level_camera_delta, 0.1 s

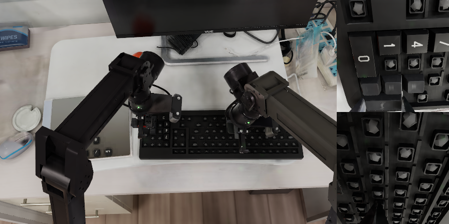R 97 843 311, -24 97 0, -2 0 -100, 0. L -131 841 346, -1 100 -8, -2 -8 -100, 36. Camera 867, -7 91 40, 100 8 0

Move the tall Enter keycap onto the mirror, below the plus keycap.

R497508498498499501500 L500491501500500501464
